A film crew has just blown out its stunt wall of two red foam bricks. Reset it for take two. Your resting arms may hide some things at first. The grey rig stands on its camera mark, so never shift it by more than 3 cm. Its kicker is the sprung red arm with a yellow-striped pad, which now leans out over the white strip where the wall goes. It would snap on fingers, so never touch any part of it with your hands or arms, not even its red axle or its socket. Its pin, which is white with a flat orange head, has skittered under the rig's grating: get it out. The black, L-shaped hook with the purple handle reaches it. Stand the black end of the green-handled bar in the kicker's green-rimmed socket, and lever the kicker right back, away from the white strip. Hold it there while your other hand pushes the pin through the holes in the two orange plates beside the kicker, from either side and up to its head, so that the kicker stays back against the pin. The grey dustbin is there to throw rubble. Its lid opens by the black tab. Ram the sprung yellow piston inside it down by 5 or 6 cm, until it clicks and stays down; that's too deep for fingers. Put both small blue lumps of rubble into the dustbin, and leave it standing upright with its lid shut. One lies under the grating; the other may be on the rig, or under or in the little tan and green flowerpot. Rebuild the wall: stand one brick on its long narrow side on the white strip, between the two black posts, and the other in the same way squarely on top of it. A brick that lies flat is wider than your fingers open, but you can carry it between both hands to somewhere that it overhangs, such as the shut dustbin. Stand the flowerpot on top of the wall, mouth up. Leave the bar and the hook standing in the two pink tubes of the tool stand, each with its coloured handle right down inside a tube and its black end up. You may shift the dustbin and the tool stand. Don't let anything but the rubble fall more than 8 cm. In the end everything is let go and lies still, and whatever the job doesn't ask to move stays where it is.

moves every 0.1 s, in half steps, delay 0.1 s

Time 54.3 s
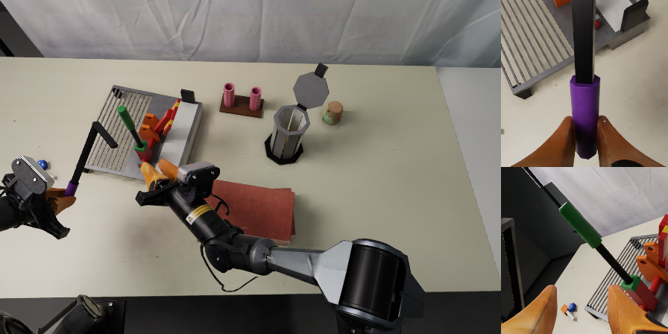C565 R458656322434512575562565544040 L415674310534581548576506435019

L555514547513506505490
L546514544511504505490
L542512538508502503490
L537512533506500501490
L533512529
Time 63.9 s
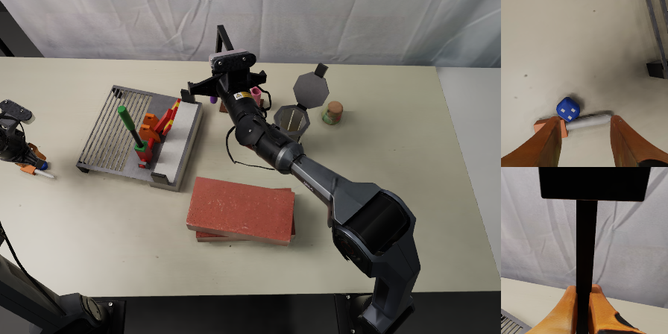C565 R488646382467522592594511532010 L378695343512598518589498454039

R519520569505516489492 L474506496494494505500
R515516553503512494492 L480502498496496502500
R512516541504510496492 L484498498
R511516535502508496492 L489496495
R511514531502506496492 L491494495
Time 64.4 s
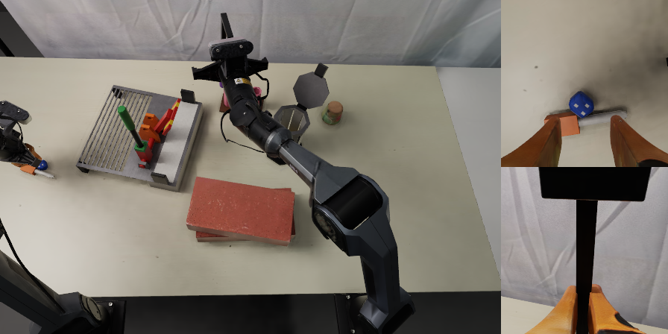C565 R491649395477519595597502523010 L375698343510598515590498456039

R510514525502506498492 L491494495
R510512521 L491494495
R507512515500504500492 L494494497
R505512514 L496496498
R503514512500502500492
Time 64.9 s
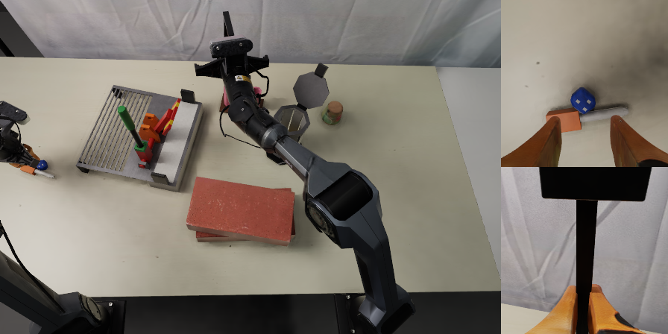C565 R493652399480519596598500520010 L374697342510598515590498456039

R505514512
R503510508
R503504506
hold
hold
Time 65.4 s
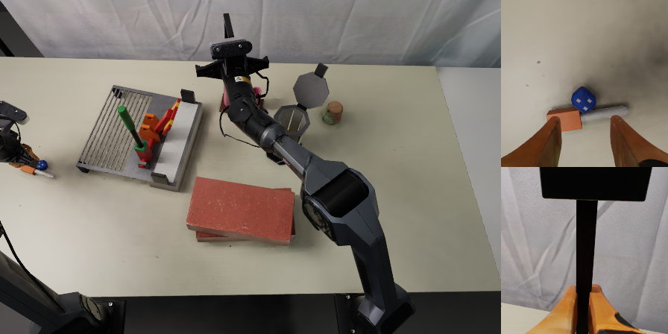C565 R493654401481519596598499519010 L374697342510598515590498456039

hold
hold
hold
hold
hold
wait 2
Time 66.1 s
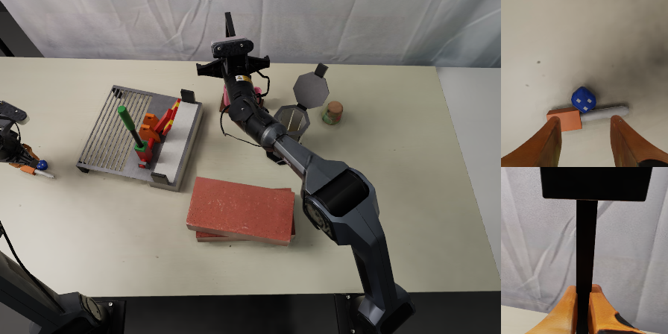C565 R494654401482518597598499519010 L374697342510598515590498456040

L500514504500502502500
L501530506
L501544508500504502500
L503554508
L505546506
L507542505
L509538505
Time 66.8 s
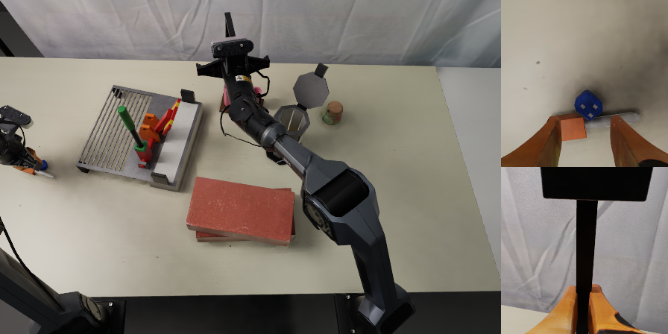C565 R494654401482519597598499519010 L373702343509599515590499457040

L511538507
L511532505
L513530507
L513530507
L515532507
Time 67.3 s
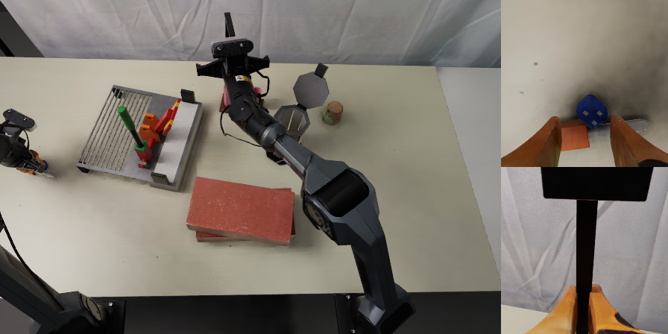C565 R493654401481519596598500519010 L373707343508599515590499456040

L515532507
L515528505
L515522505
L515518505
L515514505
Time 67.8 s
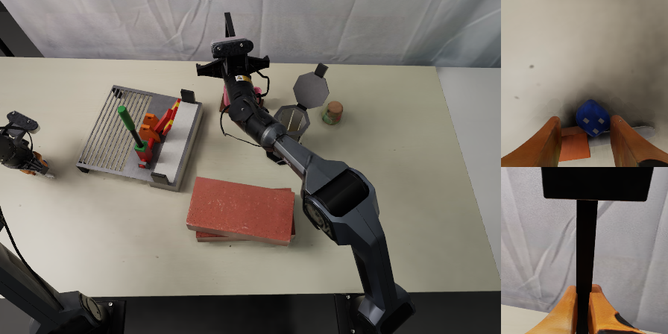C565 R493654401481519596598500519010 L373709343508599514590499456040

L514514503
L510512503
L506508501
L502504502
hold
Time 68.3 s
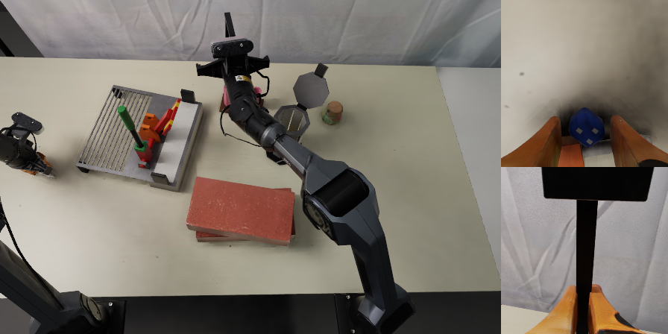C565 R493654401481519596598500519010 L374711344509599514589498455040

hold
hold
L500500500500502500460
L500500500500502500460
L500500500500502500475
L500500498500500500475
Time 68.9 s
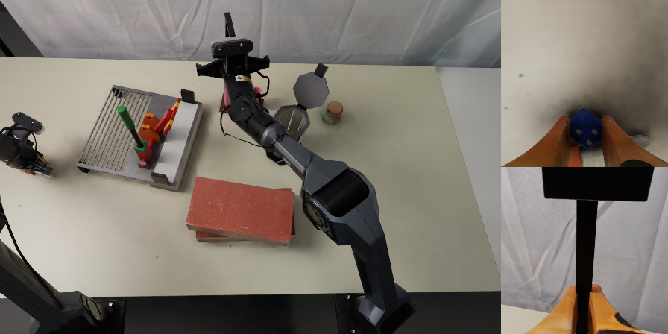C565 R493654401481519596598500519010 L375711344509599514589498455026

L500500498500500500475
L500478498
L502458498
L508440501504496498490
L511422505508494495490
L519418510511490489490
L525420512513486485490
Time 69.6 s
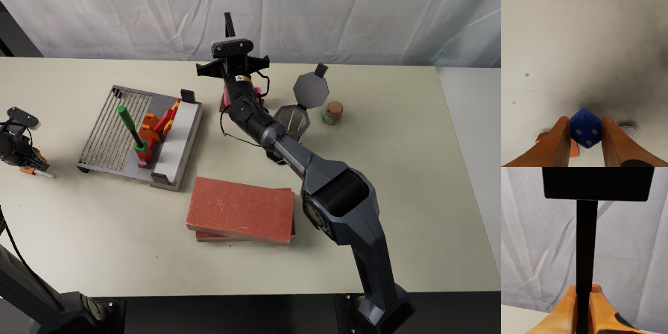C565 R493654401481519596598500519010 L376704344511598516589498455026

L540430516514484479490
L548436520516484474490
L561446528517486470490
L569452534517488466490
L561464526513492471490
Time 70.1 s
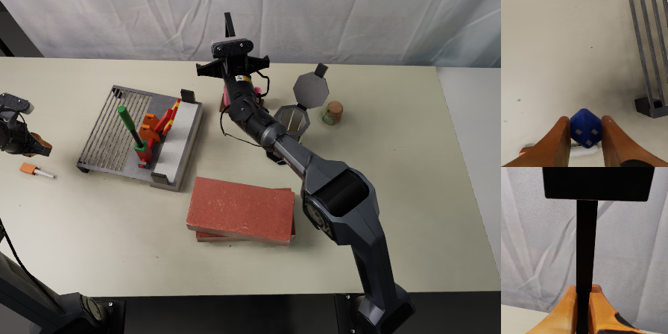C565 R493654401481519596598500519010 L385693350524593527592487463026

L569470528511494471490
L575470533513496471490
L571472533511496471490
L574472535511496471490
L576474539511496469490
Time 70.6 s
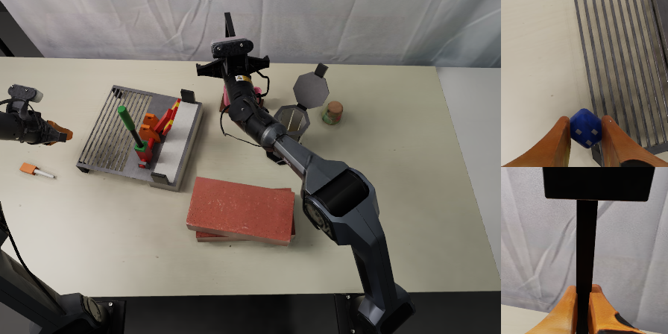C565 R493654401481519596598500519010 L399688357540584537590472467026

L574478537511496469490
L576482539509496467490
L576484541509496467490
L572484539509496469490
L574484541509494469490
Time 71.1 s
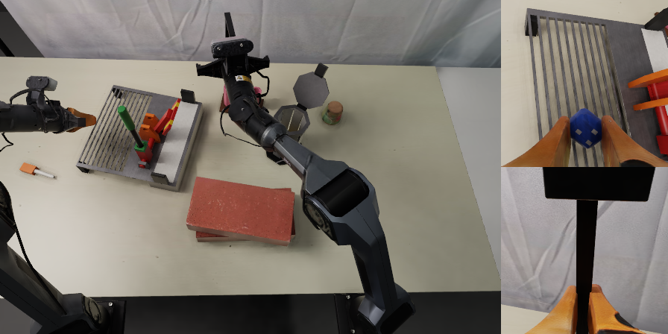C565 R493654401481519596598500519010 L414684366555571544584456468026

L573482545507492469490
L569484546507492471490
L569482546505490469490
L569480548505488467490
L564480544505488469490
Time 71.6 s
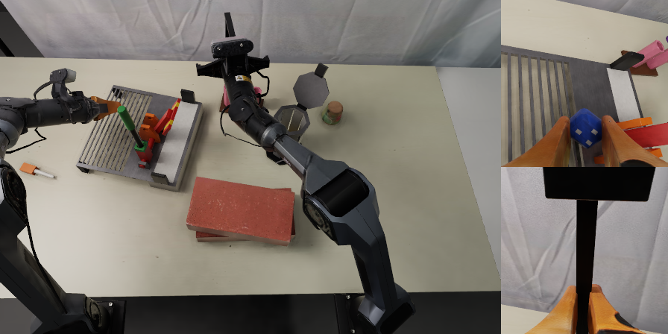C565 R493654401481519596598500519010 L428682375565556551575441470026

L556482539503490472490
L545484532502490476490
L537486527500492480490
L530486523500494484490
L526486520501494488490
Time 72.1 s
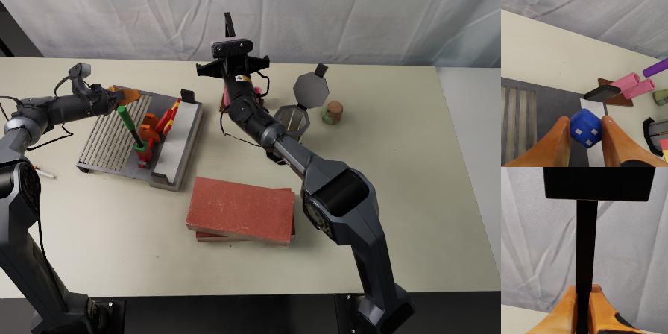C565 R493654401481519596598500519010 L439680382570544556566429474026

L517486514501496490490
L515484513501496492490
L513486513501498492490
L515486515501498492490
L515486515501498492490
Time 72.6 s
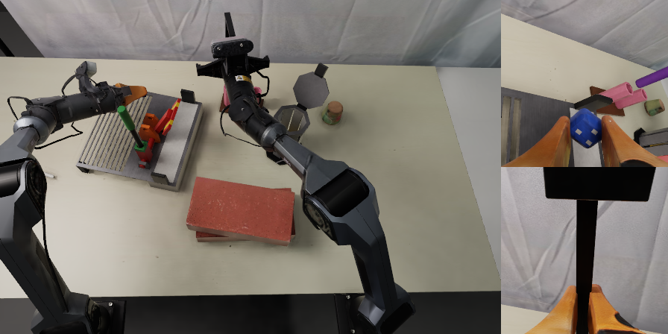C565 R493654401481519596598500519010 L443679384571541558562425477026

L515486513501496492490
L509486509503498494490
L505488506
L502490504
L502492502
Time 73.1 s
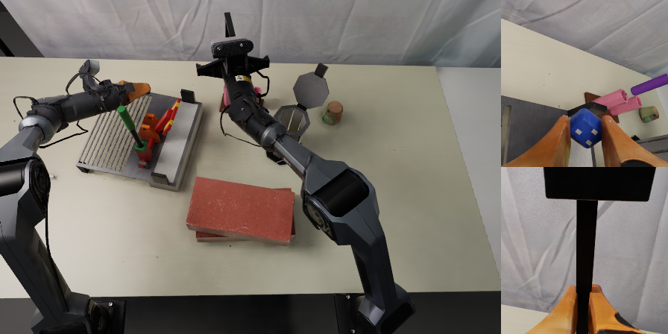C565 R493654401481519596598500519010 L445679386571538559560423478026

L502492502
L502490502
L502492502
L502492500
L502494500
L502496500
L502496500
hold
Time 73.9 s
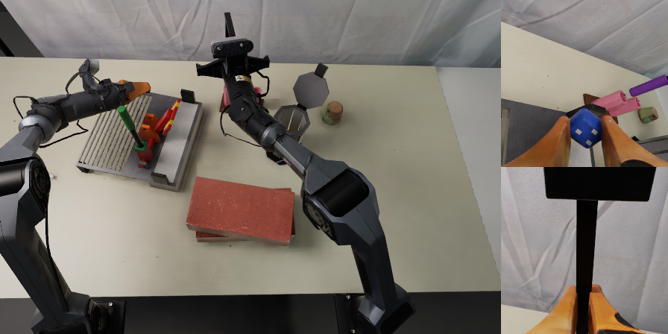C565 R493654401481519596598500519010 L445678386571537560560423477026

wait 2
R502508500
R502514498500502498492
R504520498
R506526497
R506520497
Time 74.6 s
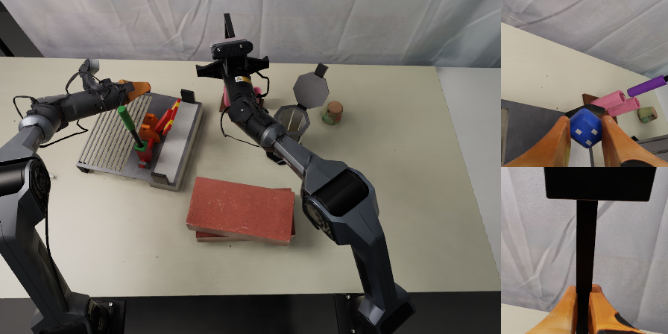C565 R493655401481519596598499520010 L445678386571537560560423477026

R506512499
R506512499
R506516499
R506520499
R504524500
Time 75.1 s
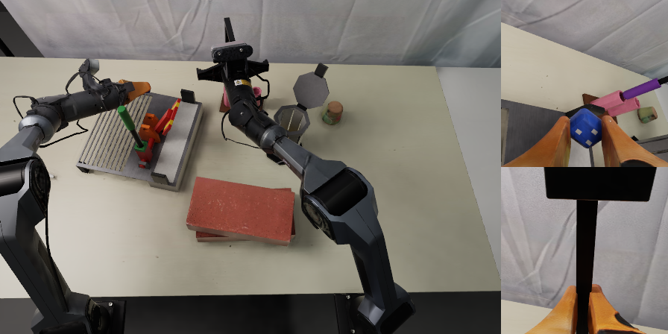C565 R493657401481519596598499520010 L445678386571537560560423477026

R504518500
R504518500
R504520498
R504518498
R504516498
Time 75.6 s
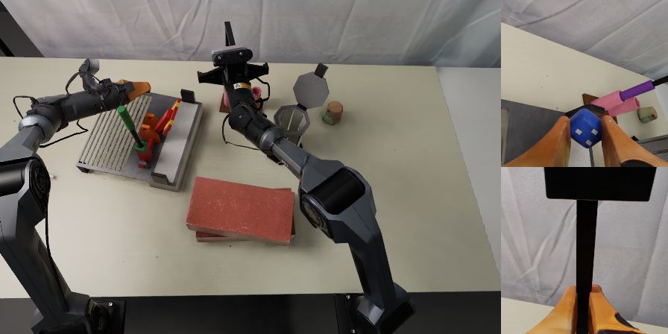C565 R494660401481519596598499519010 L445678386571537560560423477026

R502514498
R502514498
R502514498
R502514498
R502512498
